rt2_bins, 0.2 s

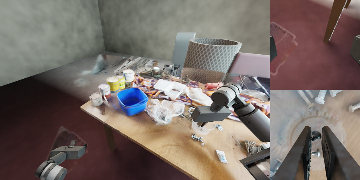R 583 -385 30, 21 1 -98, 3 -100 0, 10. L 562 401 -169, 72 1 -69, 2 -100 1, 86. Base. Camera 143 2 574, 83 1 -55, 1 -100 -1

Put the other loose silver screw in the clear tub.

0 128 129 121 128 128 128 179 128 128 128 128 128 128 0 128 128 128
